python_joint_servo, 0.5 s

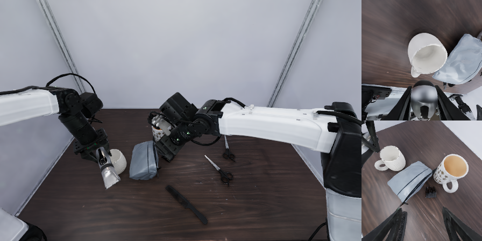R joints 59 118 103 -39 5 0, 292 55 161, 38 47 -80, 83 -55 7, 72. L joints -15 93 74 -70 14 -50, 265 284 125, -5 -24 -97, 57 -81 17, 38. Camera -87 6 578, 78 0 -63, 0 -100 0
right.servo_j([1.023, 2.051, 1.803, -0.677, 0.084, -0.007])
right.gripper.move(0.072)
left.servo_j([-0.269, 1.621, 1.290, -1.230, 0.247, -0.866])
left.gripper.move(0.038)

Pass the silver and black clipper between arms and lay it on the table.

right.servo_j([0.885, 2.177, 1.762, -0.562, -0.047, -0.075])
right.gripper.move(0.073)
left.servo_j([-0.051, 1.667, 1.233, -1.335, 0.133, -0.384])
left.gripper.move(0.000)
